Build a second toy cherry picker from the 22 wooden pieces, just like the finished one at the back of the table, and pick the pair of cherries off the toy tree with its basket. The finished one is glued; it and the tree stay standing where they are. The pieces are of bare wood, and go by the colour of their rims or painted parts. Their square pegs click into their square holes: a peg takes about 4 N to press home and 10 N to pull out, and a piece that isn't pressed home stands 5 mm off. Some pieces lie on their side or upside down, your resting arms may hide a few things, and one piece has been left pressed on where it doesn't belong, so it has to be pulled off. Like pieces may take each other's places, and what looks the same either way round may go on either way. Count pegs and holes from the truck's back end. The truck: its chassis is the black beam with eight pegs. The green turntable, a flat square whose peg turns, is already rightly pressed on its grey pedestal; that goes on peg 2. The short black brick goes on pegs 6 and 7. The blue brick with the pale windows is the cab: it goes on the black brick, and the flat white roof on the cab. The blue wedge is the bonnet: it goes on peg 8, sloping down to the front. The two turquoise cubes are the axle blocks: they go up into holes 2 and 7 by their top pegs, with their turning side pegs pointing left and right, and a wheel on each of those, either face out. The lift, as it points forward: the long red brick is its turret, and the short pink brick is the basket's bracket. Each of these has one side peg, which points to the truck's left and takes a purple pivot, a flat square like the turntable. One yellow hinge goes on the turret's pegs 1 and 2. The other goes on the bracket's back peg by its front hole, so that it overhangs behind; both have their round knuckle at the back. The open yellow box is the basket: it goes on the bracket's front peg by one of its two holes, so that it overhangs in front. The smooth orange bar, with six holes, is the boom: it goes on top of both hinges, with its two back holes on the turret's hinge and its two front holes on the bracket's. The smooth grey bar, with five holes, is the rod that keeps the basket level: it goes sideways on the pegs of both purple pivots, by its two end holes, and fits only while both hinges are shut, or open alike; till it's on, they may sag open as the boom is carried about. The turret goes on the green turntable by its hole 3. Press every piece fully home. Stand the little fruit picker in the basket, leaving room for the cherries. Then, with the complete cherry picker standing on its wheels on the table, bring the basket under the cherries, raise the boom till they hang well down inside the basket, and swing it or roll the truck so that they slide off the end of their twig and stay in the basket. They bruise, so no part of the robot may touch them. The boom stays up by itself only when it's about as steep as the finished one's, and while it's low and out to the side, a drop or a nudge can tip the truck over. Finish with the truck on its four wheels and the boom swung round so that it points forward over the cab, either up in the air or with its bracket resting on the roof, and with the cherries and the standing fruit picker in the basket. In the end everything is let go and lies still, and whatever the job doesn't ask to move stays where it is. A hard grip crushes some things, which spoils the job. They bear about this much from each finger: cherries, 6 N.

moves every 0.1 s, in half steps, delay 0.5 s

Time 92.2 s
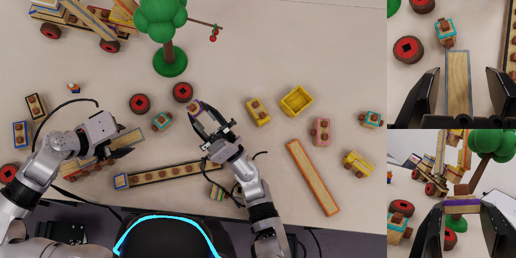C575 R499701319434477572572455552031e541705243 L464707304567568529540499408048e414675251

hold
hold
L507506505
L513512509
L517518510
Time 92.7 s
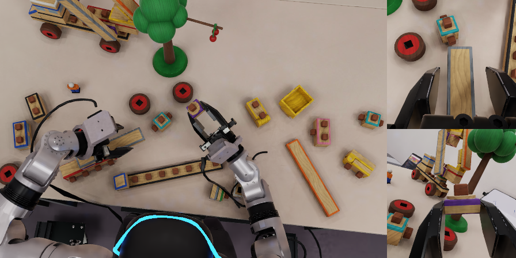C575 R499701319434477572572455552031e541705243 L463708304566569529541499409048e414676252

L515520507
L513518507
L511514505
L511512505
L513512505
L513510505
